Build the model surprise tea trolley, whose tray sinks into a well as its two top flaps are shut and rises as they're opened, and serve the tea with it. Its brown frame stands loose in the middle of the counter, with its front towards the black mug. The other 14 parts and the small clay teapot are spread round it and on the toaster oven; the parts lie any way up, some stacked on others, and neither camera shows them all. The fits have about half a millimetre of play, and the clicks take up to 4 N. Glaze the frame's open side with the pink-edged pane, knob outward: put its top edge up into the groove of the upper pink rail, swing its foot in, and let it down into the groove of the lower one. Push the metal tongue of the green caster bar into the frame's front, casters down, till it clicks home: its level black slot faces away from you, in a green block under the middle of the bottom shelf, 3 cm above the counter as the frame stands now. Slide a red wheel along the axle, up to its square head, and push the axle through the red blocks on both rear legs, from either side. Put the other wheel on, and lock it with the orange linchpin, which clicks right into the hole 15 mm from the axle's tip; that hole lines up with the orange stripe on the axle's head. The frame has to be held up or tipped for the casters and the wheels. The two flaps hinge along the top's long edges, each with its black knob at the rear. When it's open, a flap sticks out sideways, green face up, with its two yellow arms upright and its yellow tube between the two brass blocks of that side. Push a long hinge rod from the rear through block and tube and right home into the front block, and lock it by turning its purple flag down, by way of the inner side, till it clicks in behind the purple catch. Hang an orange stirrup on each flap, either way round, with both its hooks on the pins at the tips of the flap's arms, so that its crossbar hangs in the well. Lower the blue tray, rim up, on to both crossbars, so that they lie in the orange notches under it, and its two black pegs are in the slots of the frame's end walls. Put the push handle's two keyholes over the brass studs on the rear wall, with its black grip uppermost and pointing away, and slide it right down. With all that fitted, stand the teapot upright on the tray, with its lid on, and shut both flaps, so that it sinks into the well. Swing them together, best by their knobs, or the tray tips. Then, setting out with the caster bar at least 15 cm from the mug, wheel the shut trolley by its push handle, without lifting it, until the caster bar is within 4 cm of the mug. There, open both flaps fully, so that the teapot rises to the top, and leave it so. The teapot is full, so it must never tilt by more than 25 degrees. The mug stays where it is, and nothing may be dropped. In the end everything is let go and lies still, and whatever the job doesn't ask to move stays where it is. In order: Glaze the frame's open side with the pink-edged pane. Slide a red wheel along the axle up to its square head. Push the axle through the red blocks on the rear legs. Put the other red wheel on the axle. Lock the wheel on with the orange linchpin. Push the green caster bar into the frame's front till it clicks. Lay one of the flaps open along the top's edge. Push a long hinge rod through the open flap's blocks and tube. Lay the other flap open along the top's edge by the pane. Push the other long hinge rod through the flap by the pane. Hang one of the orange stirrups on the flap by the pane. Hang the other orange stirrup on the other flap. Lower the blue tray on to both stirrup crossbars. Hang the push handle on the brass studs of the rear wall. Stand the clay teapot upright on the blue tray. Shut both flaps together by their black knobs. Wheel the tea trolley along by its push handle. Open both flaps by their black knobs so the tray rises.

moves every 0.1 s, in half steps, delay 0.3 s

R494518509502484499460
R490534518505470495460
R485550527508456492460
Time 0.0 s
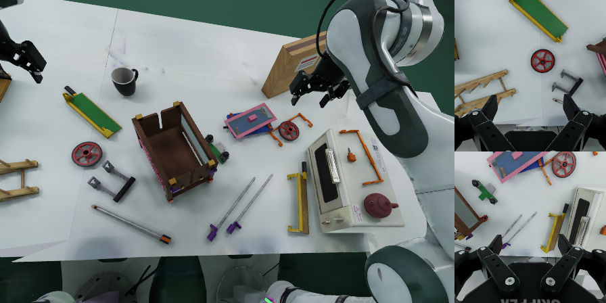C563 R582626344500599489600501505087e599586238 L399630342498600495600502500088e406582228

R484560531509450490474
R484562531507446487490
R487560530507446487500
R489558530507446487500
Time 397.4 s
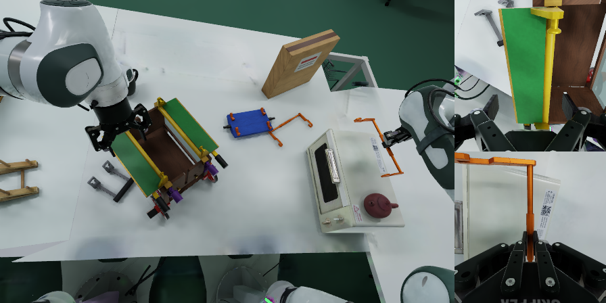C563 R668649333515599503597485520012e608582221 L462652313514596475578505563085e412580218

R502504500
hold
hold
hold
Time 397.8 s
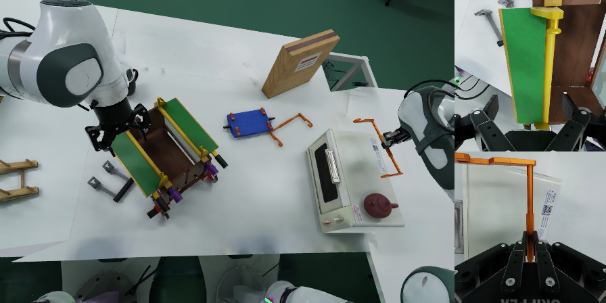C563 R667650332515599502597485520012e607582221 L462652313514596475578505563085e412580218

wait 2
R493486478 L472492506503500503500
R484472453500496500490 L442484509507500504500
R476458428500494500490 L417476513511500507500
R477462433 L424478507509500506500
R458464433498494500490 L419474503511500507500
R442468435498494501490 L415476502510500509500
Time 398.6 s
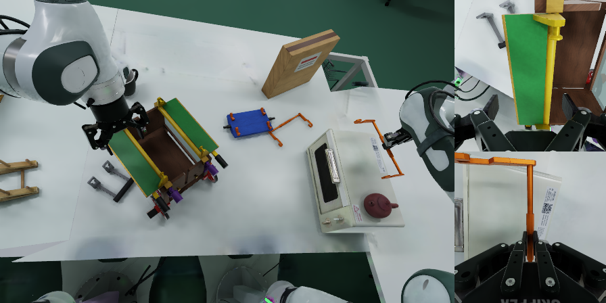C563 R667648329515599502597485521012e606581218 L458651315514596477577504563085e411580217

R425470435498492501490 L405476502512500509500
R438478448498494501490 L424482498508500508500
R431480453498494501490 L420482498511500507500
R422484455498494501490 L416484499510502509500
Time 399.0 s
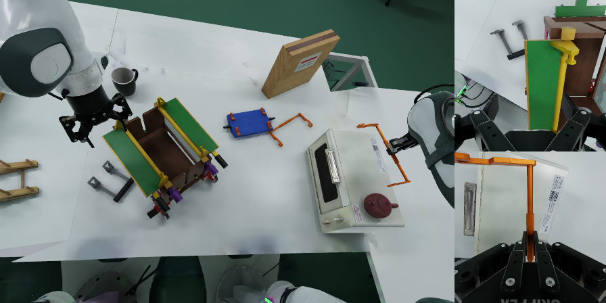C563 R662643322515599503596485523012e603581211 L448648317512597480577503564085e410579215

R412484454497494503490 L405482500512502509500
R429486463 L423488496509502506500
R424486465498498501490 L421486496511500507500
R420488467498498501490 L417486497510500509500
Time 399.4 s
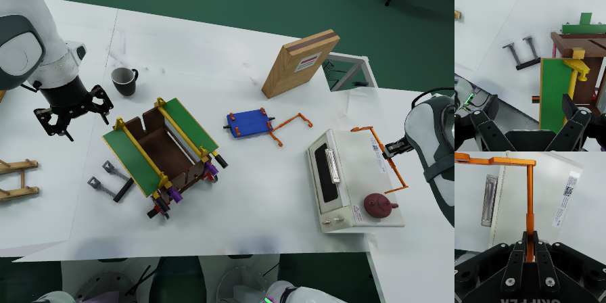C563 R651639316514599503595485528012e599581202 L436644319509598485577502564085e408579212

R407488468498498501490 L407482501512502509500
R426490472 L427486497511502507500
R424490474500500500490 L424486500511502507500
R420490475500500502490 L419484501510502509500
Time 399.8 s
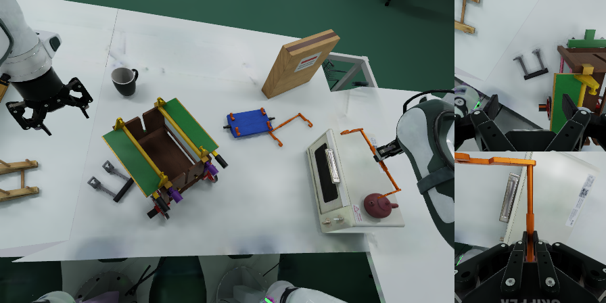C563 R640637313513599503594486532012e596581196 L424640320507599489577502564085e406579209

R408490474 L408482505512500509500
R427492477498502501490 L427486505511500507500
R425492478498500500490 L424482509513500507500
R421494479498500501490 L421480514515502508500
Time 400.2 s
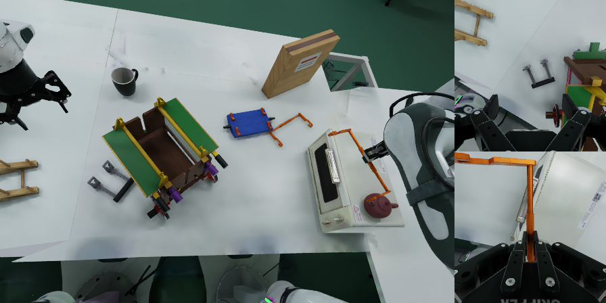C563 R628636310513599503593487535012e594582192 L413638321505600492577501564085e405579207

R408494480498500501490 L409476518516502510500
R428494483 L428482516513502507500
R426494484500500502490 L454488512511502507500
R422496483 L477496509507502506500
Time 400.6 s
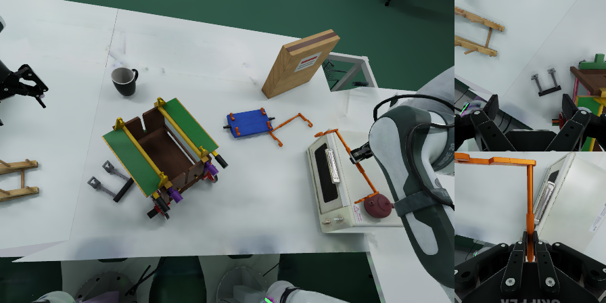C563 R618635309513599503592487537012e592583189 L404635322503600495577501564085e404579206

R411496485498500501490 L488500507507502506500
R429496485 L492500506507500504500
R427496487498500500490 L492500506507500504500
R423494488 L495502503505500503500
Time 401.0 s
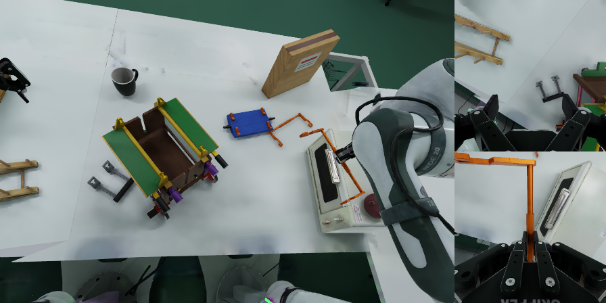C563 R604635308512599504591488540012e591584187 L397633322502600497577500564085e404579205

R410494489498500501490 L496504499
R429492489 L499504496
R426492493498500501490 L501504496
R423490496 L501502496
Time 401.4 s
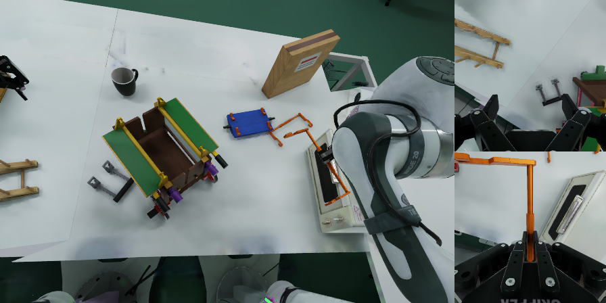C563 R593635307512599504590488543012e591584186 L396633324500600500577500564085e403579205

R410490497498500501490
R428490499
R425492503498500501490
R421494506495500503490
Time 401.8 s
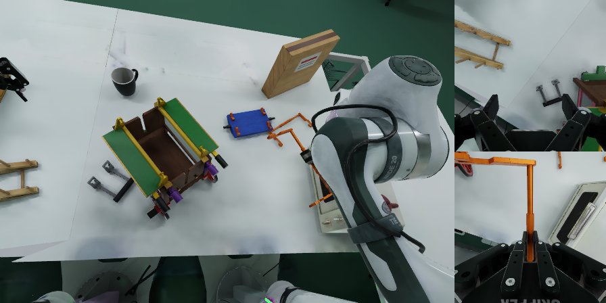C563 R581636306511599504588488545012e590584186 L396633323500600501577499564085e403579204

R407496509495500503490
R426494509
R423496513498500501490
R419496514497500503490
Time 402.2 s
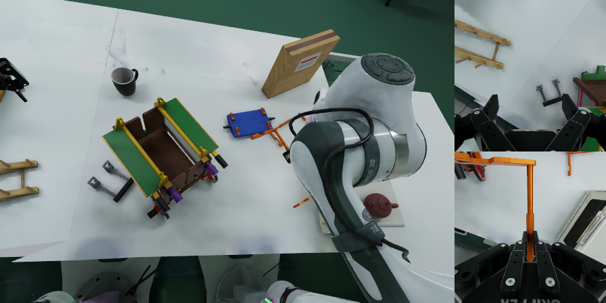C563 R572636306511599505587488548012e590584187 L396633323500600501577499564085e403579204

R406496515497498503490
R424496515
R422498518
R416500523499500504490
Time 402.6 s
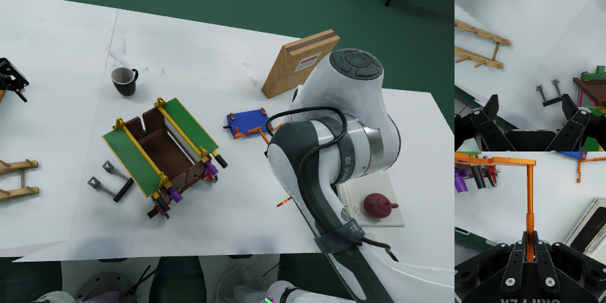C563 R559637307510599504586489551012e589583191 L396633323500600501577499564085e403579204

R403502526499500504490
R421500522
R420502524500500502490
R419502530500500502490
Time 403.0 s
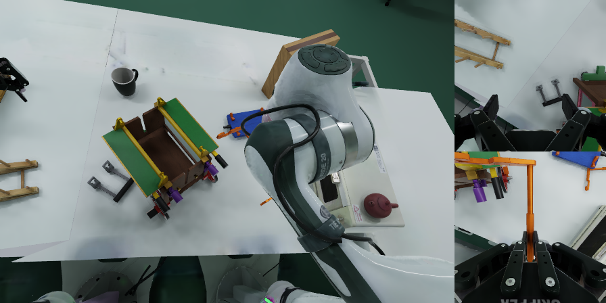C563 R549638308510599504584490553012e589582195 L396633323500600501577499564085e403579204

R408504534500498500490
R427502530
R426506534500500498490
R423508539500500500490
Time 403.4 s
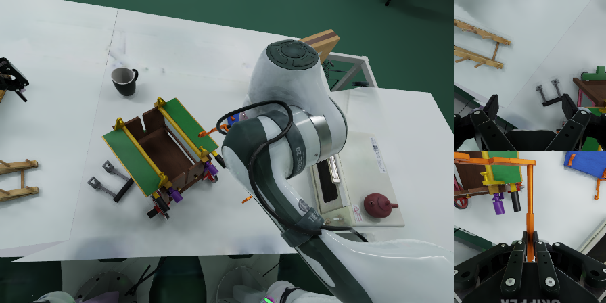C563 R536640309508600503583492555012e588582203 L396633323500600501577499564085e403579204

R412512543502498500490
R430508537
R427514540500500500490
R424516544500500500490
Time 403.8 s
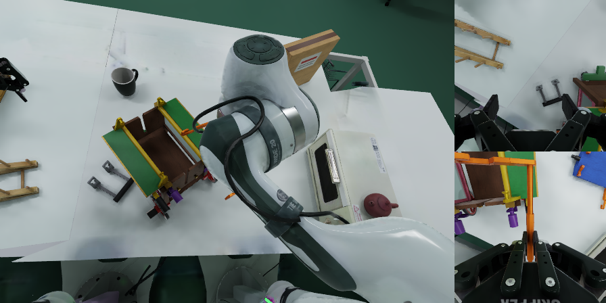C563 R526642312508600503581492557012e588582210 L396633323500600501577499564085e403579204

R414520550502498500490
R428516543
R429524549500500500490
R428528553500500500490
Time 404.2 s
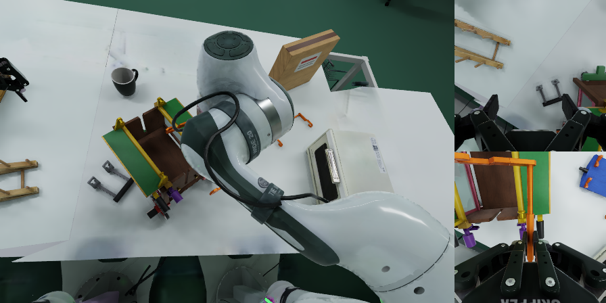C563 R515646315507600504579492560012e587583221 L396633323500600500577499564085e403579204

R420534559500500500490
R435528550
R440536556500500500490
R447540559
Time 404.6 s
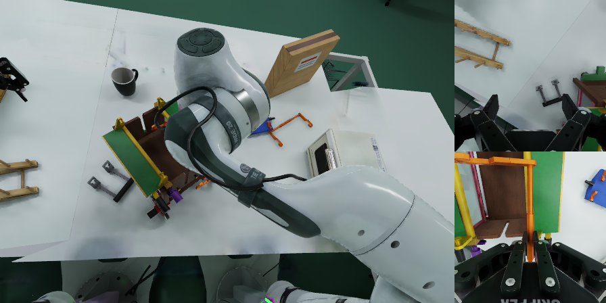C563 R506650320507600504577492563012e586586233 L396633323500600501577499564085e403579204

R449540560502500500490
R452540556
R465528545
R468524531
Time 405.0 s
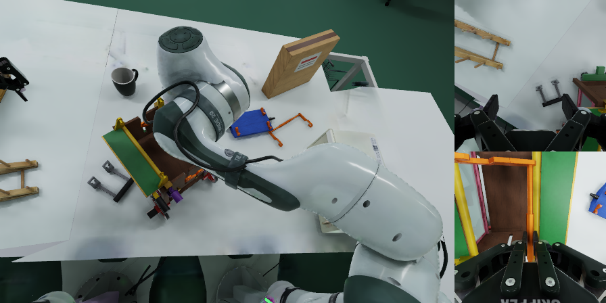C563 R499655326506600503576493565012e583590242 L396633323500600501577499564085e403579204

R470520524502504499490
R469518517505504497490
R472516514505504497490
R476516515505504497490
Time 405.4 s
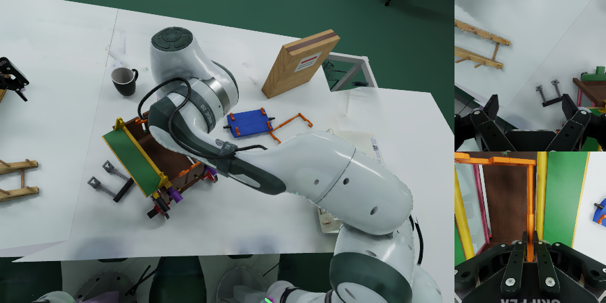C563 R494660330505600502575495566012e581595250 L396633323500600501577499564085e403579204

R480516516505504497490
R481516518505506497490
R481516518505506497490
R484514517505506495490
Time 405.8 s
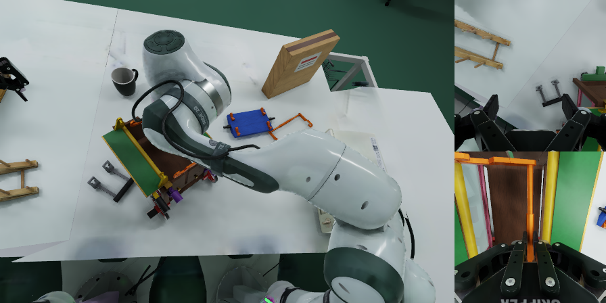C563 R491662330504600502574495567012e580596251 L396633323500600501577499564085e403579204

R488510518505506495490
R492508517505506495490
R496506516505506497490
R498504516505506497490
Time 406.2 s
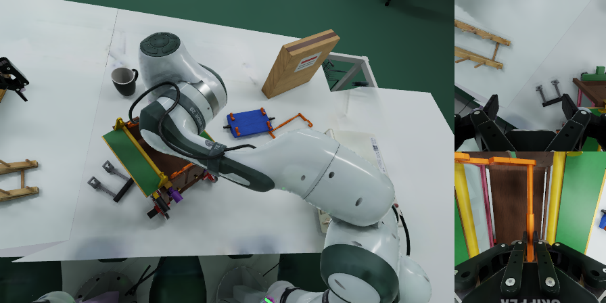C563 R489664330504600502574495567012e579597252 L396633323500600501577499564085e403579204

R498504516505506497490
R497504514505506497490
R496504507
R497502503
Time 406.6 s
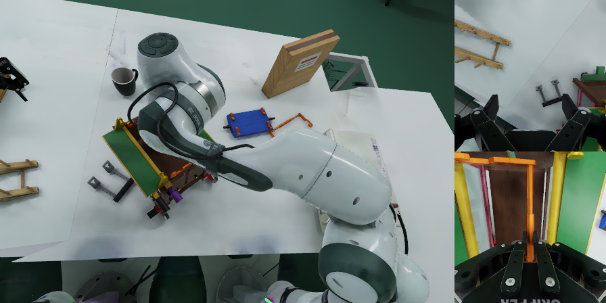C563 R488664331505600503574494566012e578598253 L396633323500600501577499564085e403579204

hold
hold
hold
hold
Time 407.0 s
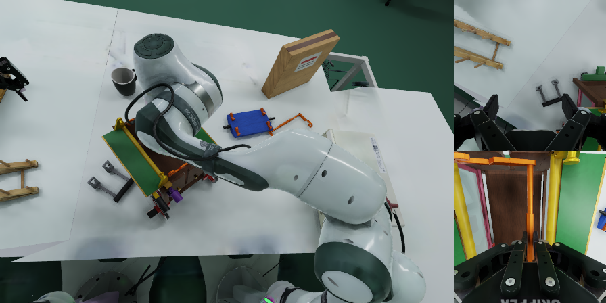C563 R488665332506600504576493565012e577599253 L396633323500600501577499564085e403579204

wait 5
R494498490498498500490
R486496482496498501490
R477494474
R471492468
R467490465493500503490
R465492465493502504490
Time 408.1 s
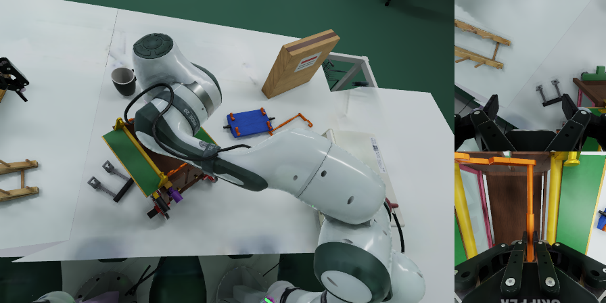C563 R487665332506600505575493565012e576599253 L396633323500600500577500564085e403579204

R473494473493502504490
R475496476490502506490
R477494476488502507490
R475494474488502507490
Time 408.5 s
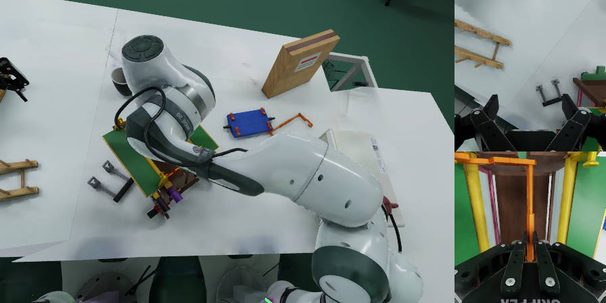C563 R483663328505600505575493566012e575599252 L396633323500600500577500564085e403579204

R481496477490502506490
R484492480485500513490
R486488482479500518490
R491482487476500523490
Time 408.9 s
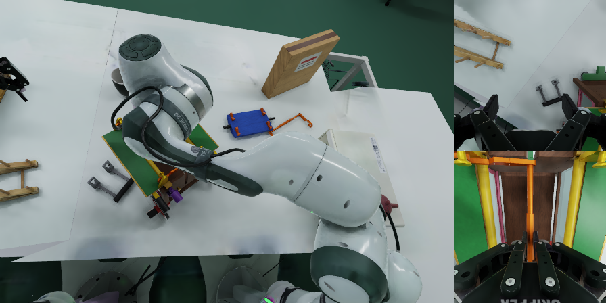C563 R481663326503600503575496566012e575599253 L396633323500600500577500564085e403579204

R495478495475498527490
R497484497480496522490
R495488497488496516490
R489494493491494510490
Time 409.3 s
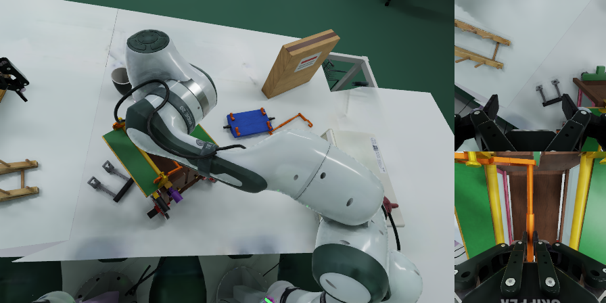C563 R480661324496600495577506564012e576599253 L396633323500600500577500564085e403579204

R485494492496494509490
R487492493496494507490
R489492493496494507490
R493494496496496507490
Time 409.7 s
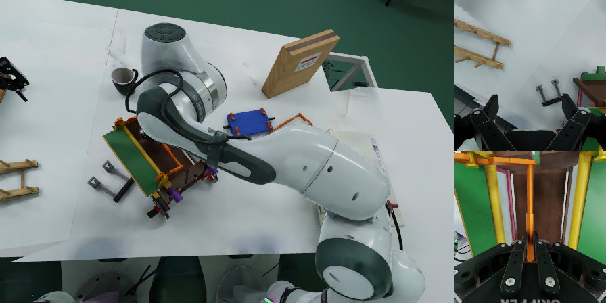C563 R480661325493599491577511563012e578599255 L396633323500600500577500564085e403579204

R496494499497498505490
R498496500
R500494500
R500494500
